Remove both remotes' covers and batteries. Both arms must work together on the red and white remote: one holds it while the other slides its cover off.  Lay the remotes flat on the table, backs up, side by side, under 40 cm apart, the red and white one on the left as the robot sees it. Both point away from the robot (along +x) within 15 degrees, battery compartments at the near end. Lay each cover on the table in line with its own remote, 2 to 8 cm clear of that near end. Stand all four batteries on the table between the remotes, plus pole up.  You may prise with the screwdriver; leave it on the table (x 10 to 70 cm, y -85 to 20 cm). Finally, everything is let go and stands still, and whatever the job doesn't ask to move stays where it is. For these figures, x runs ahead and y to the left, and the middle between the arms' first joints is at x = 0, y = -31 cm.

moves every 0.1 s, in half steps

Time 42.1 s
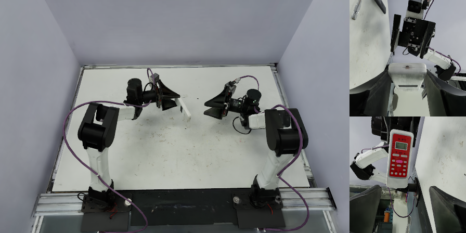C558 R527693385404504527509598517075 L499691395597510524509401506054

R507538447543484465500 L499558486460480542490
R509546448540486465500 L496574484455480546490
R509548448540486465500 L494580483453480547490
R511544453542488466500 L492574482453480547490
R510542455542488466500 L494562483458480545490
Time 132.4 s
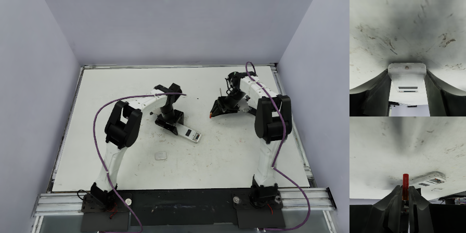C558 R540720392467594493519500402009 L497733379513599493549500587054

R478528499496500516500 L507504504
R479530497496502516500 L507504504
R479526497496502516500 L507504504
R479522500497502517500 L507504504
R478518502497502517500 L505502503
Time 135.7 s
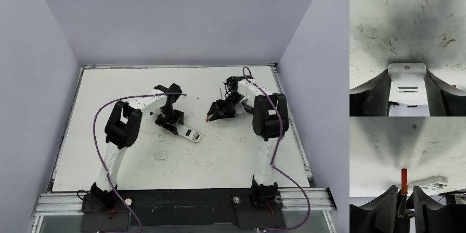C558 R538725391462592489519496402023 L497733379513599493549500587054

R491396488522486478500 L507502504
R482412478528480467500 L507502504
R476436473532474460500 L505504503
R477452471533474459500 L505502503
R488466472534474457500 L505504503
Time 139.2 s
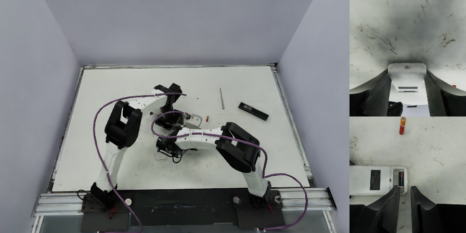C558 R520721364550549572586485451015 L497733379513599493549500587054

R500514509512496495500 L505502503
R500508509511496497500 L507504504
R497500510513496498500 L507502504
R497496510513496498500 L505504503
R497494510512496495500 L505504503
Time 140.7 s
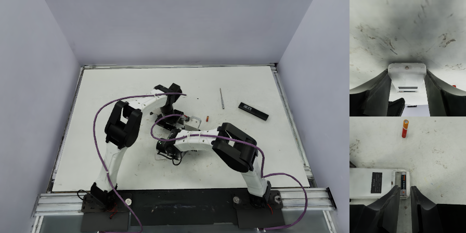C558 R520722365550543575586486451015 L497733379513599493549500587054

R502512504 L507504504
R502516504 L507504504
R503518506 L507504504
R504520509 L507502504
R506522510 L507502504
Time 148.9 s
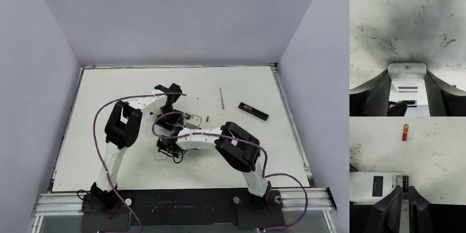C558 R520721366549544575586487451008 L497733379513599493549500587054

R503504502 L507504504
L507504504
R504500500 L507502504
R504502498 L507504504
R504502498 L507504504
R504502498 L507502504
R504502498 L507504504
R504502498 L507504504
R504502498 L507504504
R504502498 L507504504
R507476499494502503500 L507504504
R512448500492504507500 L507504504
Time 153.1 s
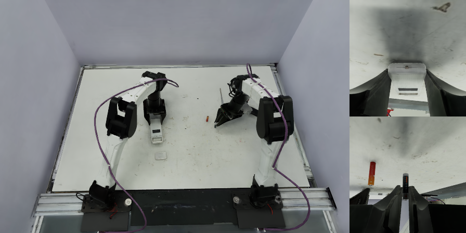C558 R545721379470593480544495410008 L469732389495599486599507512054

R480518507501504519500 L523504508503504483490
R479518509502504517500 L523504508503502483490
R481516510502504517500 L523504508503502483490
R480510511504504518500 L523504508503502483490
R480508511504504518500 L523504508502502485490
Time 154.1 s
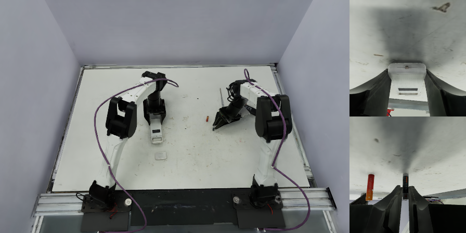C558 R544728379467592480544496410008 L469732389495599486599506512054

R487502506502502513500 L523504508502502485490
R489502507503502511500 L523504508502502485490
R489502507503502511500 L523504508502502485490
R489502507501504510500 L523504508502502485490
R491502508501504510500 L523504508502502485490
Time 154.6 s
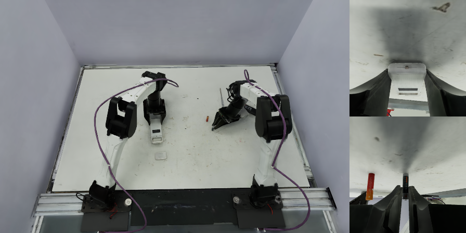C558 R543728379465591480544498410008 L469732389495599486599506512054

R493502508501502507500 L523504508502502485490
R497502505 L523504508502502485490
R500502504 L523504508502502485490
L523504508502502485490
L523504508502502485490
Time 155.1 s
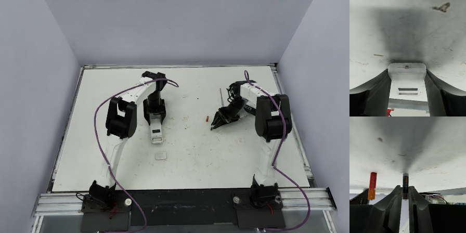C558 R542728380461590480543499410008 L469732389495599486599506512054

L523504508502502485490
L523504508502502485490
L523504508502502485490
L523504508502502485490
L523504508502502485490
L523504508502502485490
L523504508502502485490
L511502504502502492490
L499500502500500500490
R503500502501500498518 L502500501501500498527
R503500502501500498518 L502500504501500498527
R502498501501500498515 L504498505502500497524
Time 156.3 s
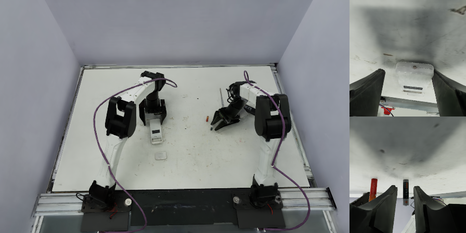C558 R543730380464591481544498410025 L466732388491599485599511513079

R494486499 L523500504501502489500
R492480498 L527502506504502489500
R494480499 L527502506504502489500
R494480499 L527502506504502489500
R494450499 L527482506503502486500
R494418499 L527462506504504481500
R501394503507496504500 L528442507506504478500
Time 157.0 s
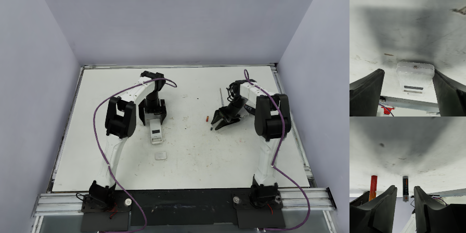C558 R543727381464591480544498410026 L465732388491598485599511512080

R509380505512488502500 L528424507506504473500
R524404502520474502500 L530424508506504473500
R535436499521464500500 L533428512509502473500
R545468498523456497500 L536436509509502473500
R552482502526452494500 L539442508508502474500
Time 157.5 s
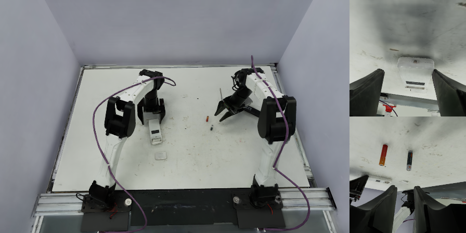C558 R547713383465593486557510418026 L464730388491598484599511512080

R552486509531448494500 L546426508514490476500
R552488514533446494500 L554410506520476477500
R553490516535446495500 L558400503524464479500
R552492518535446495500 L562390501527458481500
R552492522538446494500 L563390499529454482500
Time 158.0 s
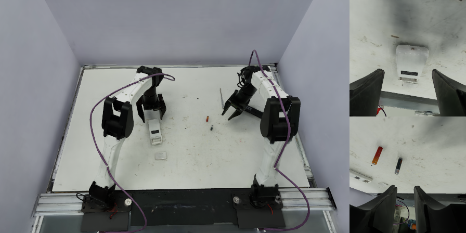C558 R555712385468594491578521441026 L466722389493599490596509527080

R551490527540446495500 L563398494527452485500
R553488532542446494500 L555422492521466484500
R553486537545446493500 L546440496516478484500
R553486537547446494500 L534454496510488483500
R552484539549446495500 L534460501510494483500
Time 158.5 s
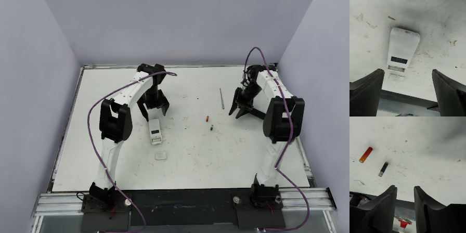C558 R564713388470595499591529470026 L470716388493600496590508542080

R552484539549446495500 L531460502510496483500
R551486536547446494500 L531458502510498483500
R548490532544446495500 L530460501509498484500
R545494530543446497500 L525466500508500486500
R542496526541446496500 L518480501504500489500
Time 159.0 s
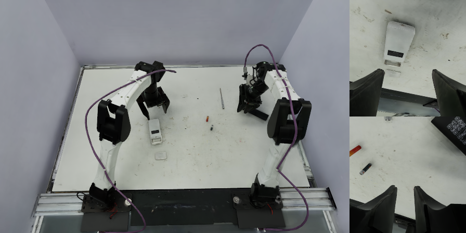C558 R573712393470595511595530504026 L472711388498600499590502544080

R542496526540444498500 L513496501501502494500
R539494529542444499500 L506506501
R538492531544444500500 L502510501
R536492530544444500500 L499510502
R536490530544444500500 L499510502
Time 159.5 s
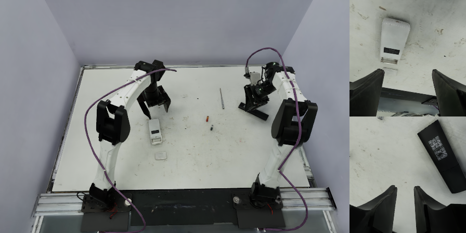C558 R582712396467592519590525537026 L474710388501600500590499544080

R535492531544444500500 L499510502
R536496530543444501500 L499510502
R534500529543444501510 L499510502
R533502528543442501510 L499508502
R530510528541442500530 L499508502
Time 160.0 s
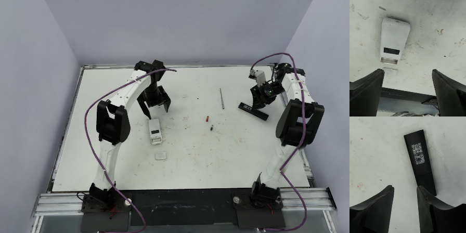C558 R591712400460588527574513566038 L474710388501600500590499544080

R527516529539444499523 L499508502
R514518524531456502516 L499504502
R504530521521470503507
R496540516513480505506 L499496502
R491548511508486507505 L499496502
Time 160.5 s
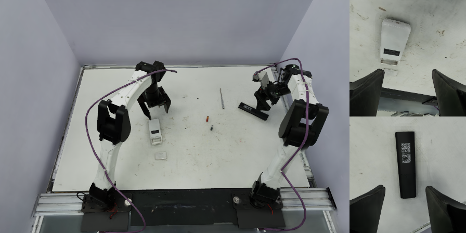C558 R596712402457584532560501580063 L474711388501600499590500544080

R491552508505490507500 L499496502
R492550507503492506500 L499496502
R493548508503494506500
R493546508503494506500
R493544508503494506500
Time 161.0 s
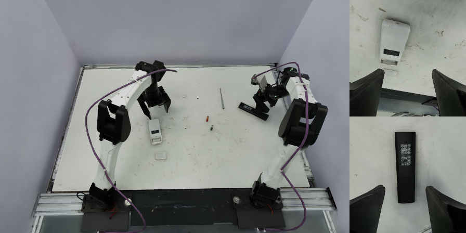C558 R596716403456584532557499582064 L474711388500600500590500544080

R490540506502496508500
R491536504501496507500
R491530504501498507500
R491528504501498507500
R492528502500498509500
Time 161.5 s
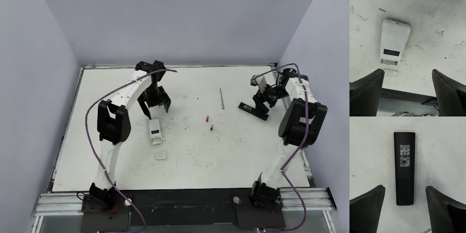C558 R596717403455584532556498583064 L474711388500600500590500544080

R490528501500498509500
R491526500499498506500
R493518501
R496504502
R500496504
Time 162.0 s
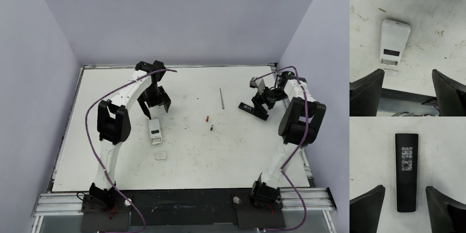C558 R595721403453582531556501583064 L474711388500600500590500544080

R501496503
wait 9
R496514502
R492526507
R492530507
R493540505
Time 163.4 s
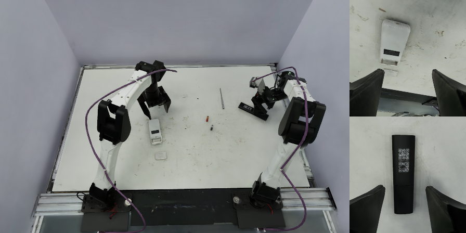C558 R595722404453582533556499583064 L474711388500600500590500544080

R490544501
R488542500
R488534500
R488530500
R488530500
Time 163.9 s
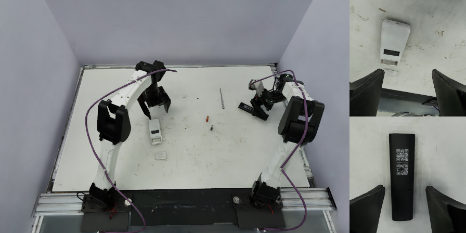C558 R595726405453582533555499583064 L474711388500600500590500544080

R488534498
R488536498
R486530497
R488524498
R486518497
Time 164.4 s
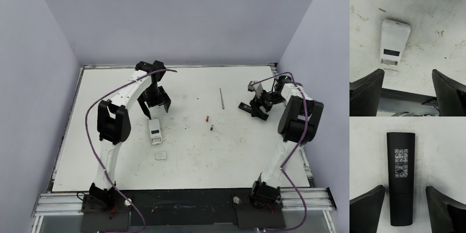C558 R595729405453582533555499583064 L474711388500600500590500544080

R487516495
R487516495
R485516494
R487512495
R492510498
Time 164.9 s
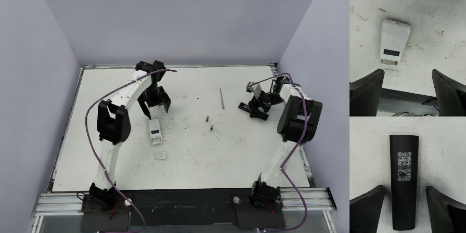C558 R593731405452582532555500583064 L474711388500600500590500544080

R498506499
R503502499
R504500500
R505500499
R505500499
R503500499
hold
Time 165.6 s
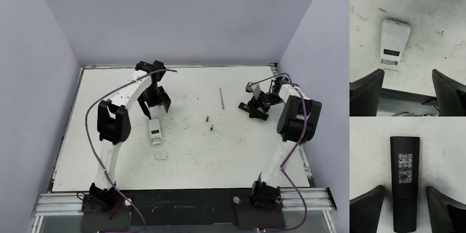C558 R593731405453582532556500583064 L474711388500600500590500544080

hold
R503498499500500500461
R503498499500500500461
R503498499500500500472
R503498499500500500486
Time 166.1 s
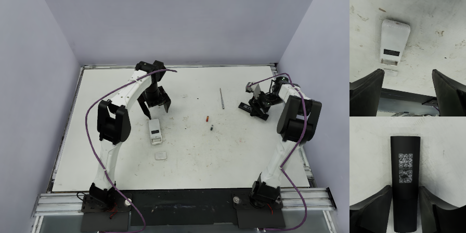C558 R593731405453582531556500583040 L474711388500600500590500544080

R503498499500500500486
R501498498500500500486
R501498498
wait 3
R501470498
R501440498
R499410497
R500382504
R470372499510500499490
R436370482511500497490
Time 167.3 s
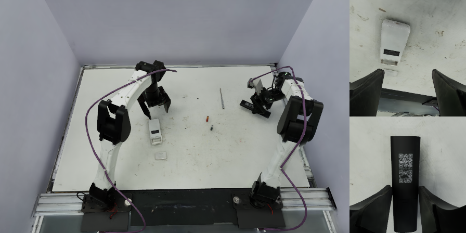C558 R593722403452583529556504583040 L474711388500600500590500544080

R410390467511502497490
R394414463508502498490
R400442461
R413464471505506499490
R416474478507508499490
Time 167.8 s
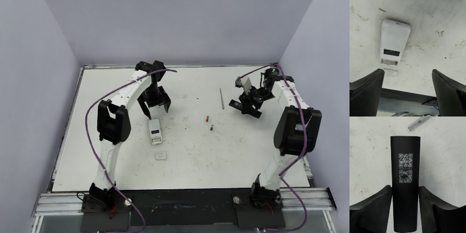C558 R574712394453584527555503584040 L474711388500600500590500544080

R415472479512508500490
R412468485514508499490
R411466486517508498490
R412466489517508498490
R412470489516508500490
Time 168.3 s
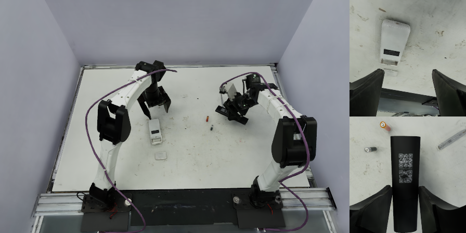C558 R557712386454585527555503584040 L474711388500600500590500544080

R412470489516510500490
R412472489517510503490
R412470489517510503490
R412468489517510503490
R411468491517510503490
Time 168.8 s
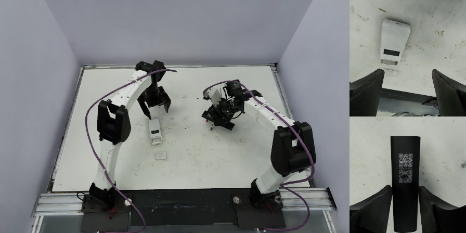C558 R541712379456586528555501584040 L474711388500600500590500544080

R409476490519510504490
R410484488518512505490
R412488489518512505490
R414494493518512505490
R418496499518512508490
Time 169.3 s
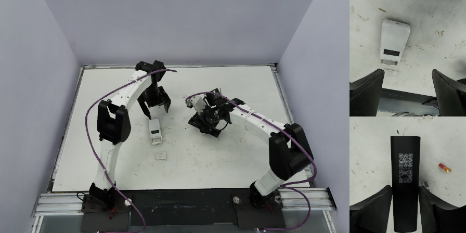C558 R525714372458586529555499583040 L474711388500600500590500544080

R427502502517512507490
R437504506514510508490
R454512513514510508490
R467518518512508507490
R476520518510508506490
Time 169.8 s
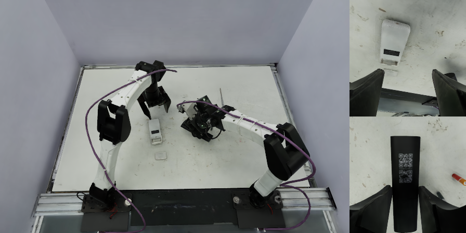C558 R518718370459585532558497582040 L474711388500600500590500544080

R477514519510506506490
R473510519512504507490
R474508517512502507490
R475508516511502509490
R475508516509502508490
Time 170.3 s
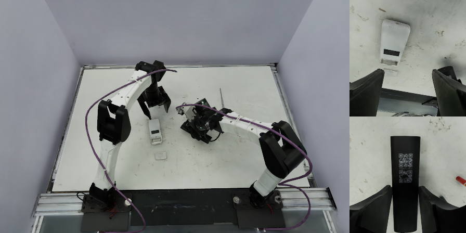C558 R517722370460585533559496581040 L474711388500600500590500544080

R475504516509502508490
R477498517510500506490
R478494515510500506490
R479492513510500506490
R480492514510500506490
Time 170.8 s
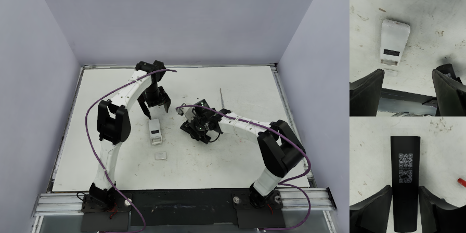C558 R517724370459585534559496581040 L474711388500600500590500544080

R480492514510500506490
R483492513508502507490
R488492509506502506490
R494496506
hold
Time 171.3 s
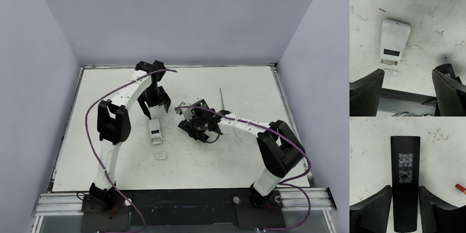C558 R514723372457582537559495580040 L474711388500600500590500544080

hold
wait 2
R501510498
R501522498
R501530498
R500532500
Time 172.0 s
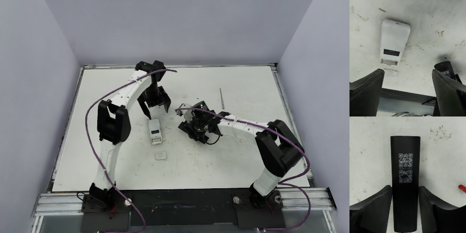C558 R515726371457582537560495580040 L474711388500600500590500544080

R499526502
R495514504
R495512504
R497512505
R499518502
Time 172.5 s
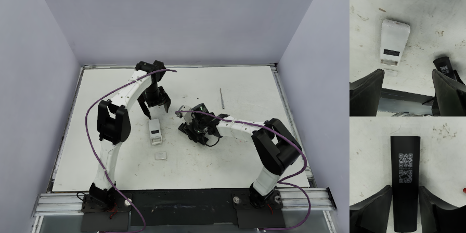C558 R514729371457582537560495580040 L474711388500600500590500544080

R500520500
R499514502
R499508502
R498502503
hold
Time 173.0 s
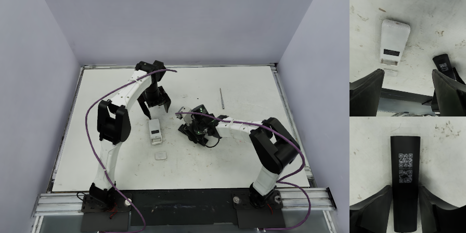C558 R514731371457582537560495580040 L474711388500600500590500544080

hold
hold
R500502500500500500519
R500502500500500500519
R500502500500500500517
